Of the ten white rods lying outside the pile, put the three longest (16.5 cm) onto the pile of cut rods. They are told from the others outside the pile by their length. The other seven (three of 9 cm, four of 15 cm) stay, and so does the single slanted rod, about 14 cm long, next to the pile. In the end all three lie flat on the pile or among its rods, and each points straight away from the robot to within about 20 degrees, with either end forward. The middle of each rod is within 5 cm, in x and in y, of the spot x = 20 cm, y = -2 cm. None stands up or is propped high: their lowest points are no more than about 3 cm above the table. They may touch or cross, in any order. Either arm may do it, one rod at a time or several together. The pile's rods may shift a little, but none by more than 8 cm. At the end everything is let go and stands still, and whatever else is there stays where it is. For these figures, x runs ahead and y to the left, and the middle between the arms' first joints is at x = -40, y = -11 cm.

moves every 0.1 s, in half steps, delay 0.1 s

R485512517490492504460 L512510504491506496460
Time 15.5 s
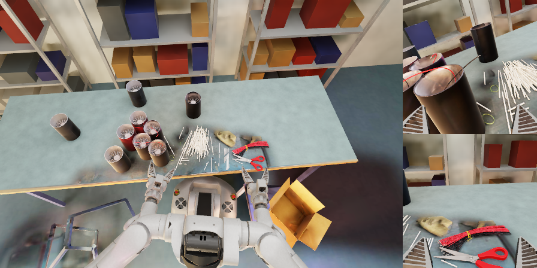C561 R577801363507534594600498494119e603751206 L450803369509539592594528479119e386741231

R467522535483484506460 L526520507481512496460
R451522545478478507460 L534520512478516495460
R447524550476478508460e561562608 L538520516477520493460
R466514540485484502460e544542585 L526510515485514495460
R471508544487484501475 L522510517486512497477
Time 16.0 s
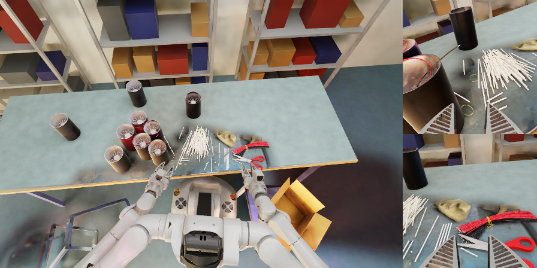C561 R568808371492550586600505507034e613759222 L456809370522554581592518464034e385745236

R462522548480480506490 L532522513478516495492
R474510542487484501500 L522510517486514500500
R473510543487484501500 L520508520487514499500e475502577
R461522546478480507500 L528520515478516495500e470486595
R472514539485484502500 L516514518486512500500
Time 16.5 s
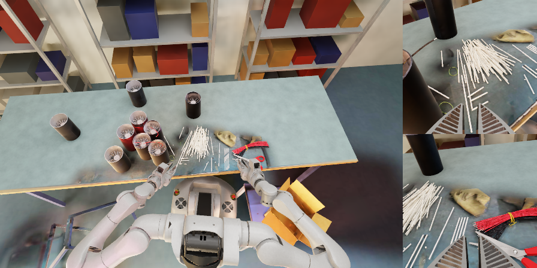C561 R559814379477563574597513519016e624759246 L464815371535566567587505451018e380750252

R474510542483492496500 L507510519484506505500
R459524540473496498500e526448654 L514526503474502507500
R468514558472504489500e473580678 L500520514475496516500
R461498574470510486500e433636705 L492518514476490518500
R428492585463510486500e448544759 L487518517477488519500
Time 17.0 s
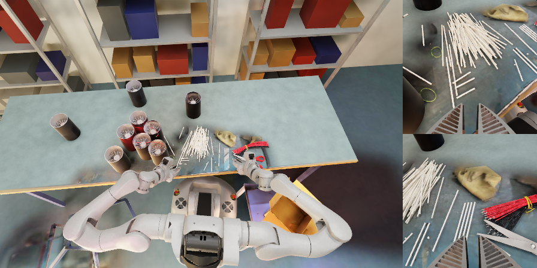C561 R556825383477576561597517517016e630751269 L469822370533581549586495450018e376740278

R388486592456504483500e448442812 L487518517475488520500
R390476581462498481500e458410786 L484496531491494515500
R398478586454500472500e441346819 L500484540487492513500e515530599
R411484587446502463500e415298835 L503488543479490516500e523488627
R446480576454502458500e422286797 L506482543484492512500e528456627
